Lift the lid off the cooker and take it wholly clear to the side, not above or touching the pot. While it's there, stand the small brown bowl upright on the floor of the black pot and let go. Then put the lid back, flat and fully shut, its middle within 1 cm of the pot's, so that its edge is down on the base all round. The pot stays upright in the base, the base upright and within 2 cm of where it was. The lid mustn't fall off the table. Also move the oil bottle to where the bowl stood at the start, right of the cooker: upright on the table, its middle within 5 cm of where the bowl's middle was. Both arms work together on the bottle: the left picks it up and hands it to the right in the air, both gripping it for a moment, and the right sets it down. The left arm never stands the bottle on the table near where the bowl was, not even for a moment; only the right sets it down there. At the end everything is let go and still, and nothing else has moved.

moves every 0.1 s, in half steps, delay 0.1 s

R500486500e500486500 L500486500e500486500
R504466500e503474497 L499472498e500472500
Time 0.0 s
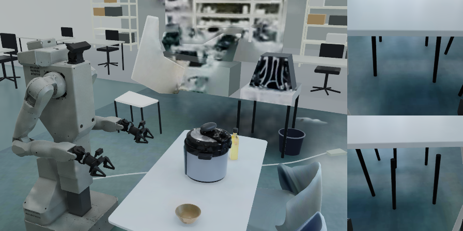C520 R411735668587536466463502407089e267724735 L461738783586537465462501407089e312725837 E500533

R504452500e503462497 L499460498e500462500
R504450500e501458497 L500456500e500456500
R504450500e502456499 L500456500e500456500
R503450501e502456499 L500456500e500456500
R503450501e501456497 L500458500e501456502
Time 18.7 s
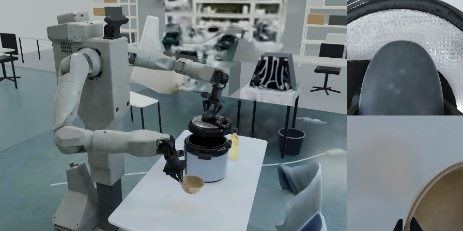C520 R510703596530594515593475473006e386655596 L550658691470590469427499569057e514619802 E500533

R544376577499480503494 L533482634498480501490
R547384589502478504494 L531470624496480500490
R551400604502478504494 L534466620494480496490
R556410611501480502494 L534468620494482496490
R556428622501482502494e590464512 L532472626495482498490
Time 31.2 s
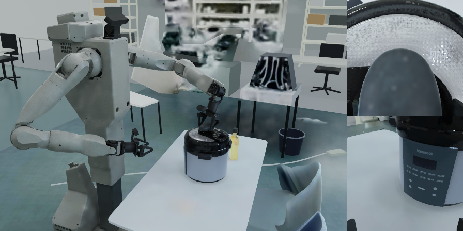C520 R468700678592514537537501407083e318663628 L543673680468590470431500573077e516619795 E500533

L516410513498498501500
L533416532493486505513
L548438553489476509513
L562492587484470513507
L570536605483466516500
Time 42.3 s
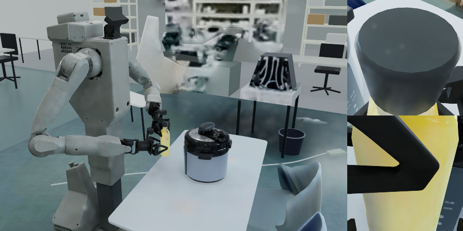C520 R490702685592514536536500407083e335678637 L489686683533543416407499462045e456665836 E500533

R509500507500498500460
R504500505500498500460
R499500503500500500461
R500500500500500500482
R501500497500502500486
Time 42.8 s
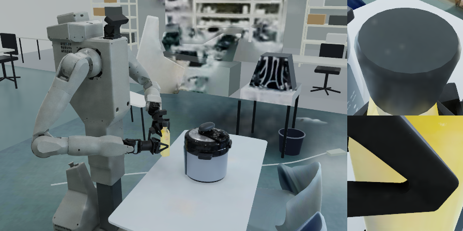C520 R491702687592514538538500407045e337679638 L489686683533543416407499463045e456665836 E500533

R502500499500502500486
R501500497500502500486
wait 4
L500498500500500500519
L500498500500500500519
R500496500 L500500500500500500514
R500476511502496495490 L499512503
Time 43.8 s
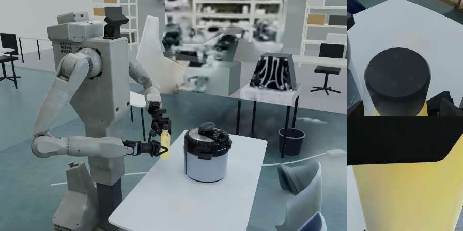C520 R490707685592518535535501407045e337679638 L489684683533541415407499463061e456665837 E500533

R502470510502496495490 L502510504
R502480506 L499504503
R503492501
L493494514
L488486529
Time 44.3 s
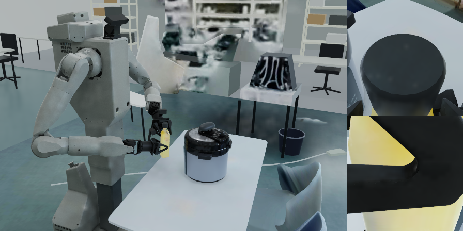C520 R491703686592516537537500407045e337679638 L489685683534541415407499463062e456664838 E500533

L476472562
L472466583
L477480564
R501498482500504500490 L491488567502494499519
R501500482 L500488556497492499519
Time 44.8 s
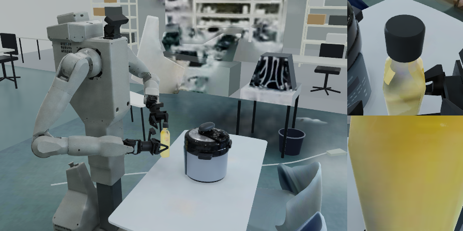C520 R491703686592515537537500407045e337679638 L486678697535541416408499461070e455651852 E500533

R504500472502504499490 L494488572497492499510
R501502482 L496492567499492498500e482430555
R505506450500510500490 L508494586497486497500e483408563
R508506416500516500490 L514496600492480497500
R513510382501522502490 L512502601495482498500e503376558
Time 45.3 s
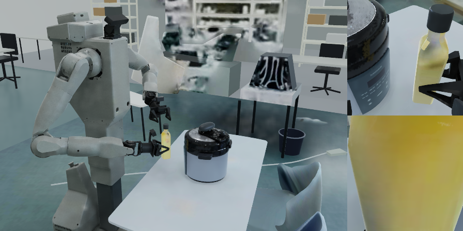C520 R492703678594514532533501405045e337678637 L487674712544535417412500453079e452636863 E500533

R516512367499526503490 L516502595497484497500e511378547
R519514370498524501490 L510498570497488497500e512408529
R521512376500520500490e508500499 L502502547499494498500
R526512376501518502490e517504499 L500500520
R532506371500520500490 L498498505
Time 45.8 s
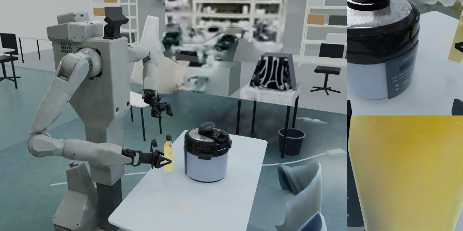C520 R497706645598515513514500401045e337677633 L490674728553531421417500444079e454616871 E500533

R538504375502518499490
R540504374502518499490
R543502371499518498490
R546500372499516498490
R546498372499514498490
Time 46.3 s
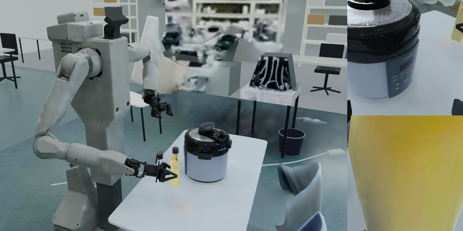C520 R506709614599515498498500400045e347679630 L490674728553531421417500444079e454615871 E500533

R547496369499516498490
R546498372501516497490e567506489
R544498379501516497490e570506492
R537510402501514497490
R530522422502510499490
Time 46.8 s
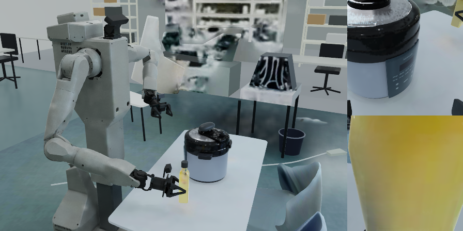C520 R515711583598515486486499401045e361680627 L490674728553531421417500444079e454615871 E500533

R518542451
R511558474
R504556494
R503548501
R503530501
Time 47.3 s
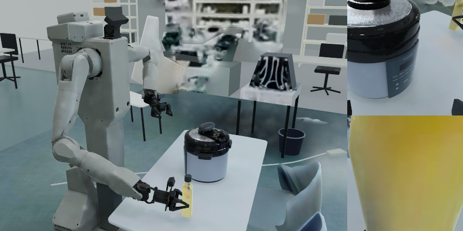C520 R518723575597515483482501402045e371681627 L490674728553531421417500444079e454615871 E500533

R505518496
R505512496
R504512494
R503508497
hold
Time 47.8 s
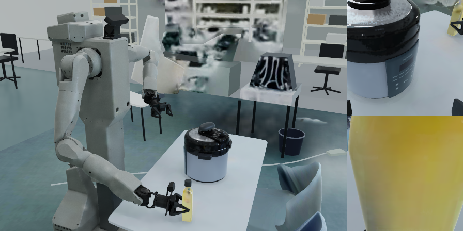C520 R519728575597514483482501402045e374682629 L490674728553531421417500444079e454615871 E500533

hold
hold
R499502498500500500540
R499502498500500500540
R497506499502500504531
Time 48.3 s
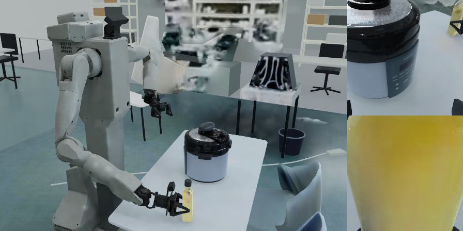C520 R519727575598512483482500402064e374682629 L490674728553531421417500444079e454615871 E500533

R493514503502500504510
R492512501
R496506500
R496504502
R484500503
R470496506
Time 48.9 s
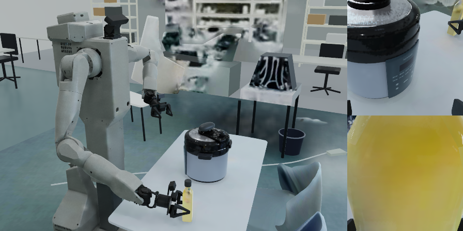C520 R520727574598512483483500402083e373682628 L490674728553531421417500444079e454615871 E500533

R444488511
R424484510
R409472506
R406468509
R410448514
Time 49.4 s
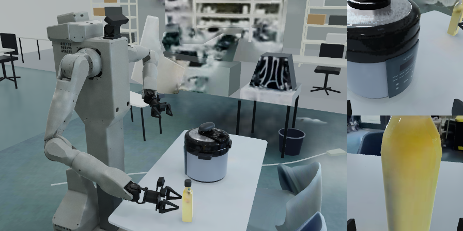C520 R503721578598512483483501402083e356680628 L490674728553531421417500444079e454615872 E500533

R444462511
R447454509
R465466504
R460448513e447480503
R447448509e436472503
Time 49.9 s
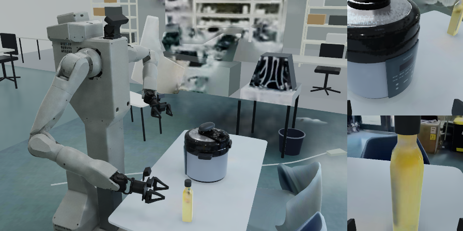C520 R491711580598512483483500402083e340675627 L490674728553531421417500444079e454615871 E500533

R446444512
R454460515
R469476509
R477482503
R490490502
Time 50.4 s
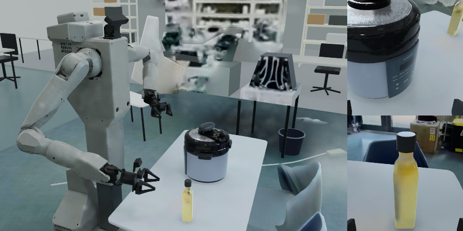C520 R481701582598513483483501401083e329670627 L490674728553531421417500444079e454615872 E500533

R497492499
R501496497
R501494497
R502496499
R500496500
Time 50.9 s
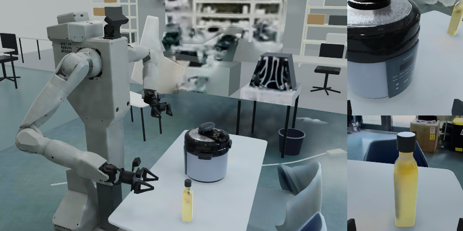C520 R480701582598513483483501401083e327669627 L490674728553531421417500444079e454615872 E500533

hold
hold
hold
hold
hold
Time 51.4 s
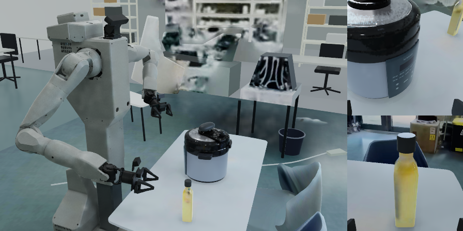C520 R480700582598513483483501401083e327669627 L490674728553531421417500444079e454615871 E500533

hold
hold
hold
hold
hold
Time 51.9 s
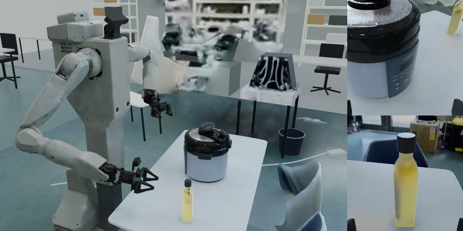C520 R480700582598513483483501401083e327669627 L490674728553531421417500444079e454615872 E500533

done
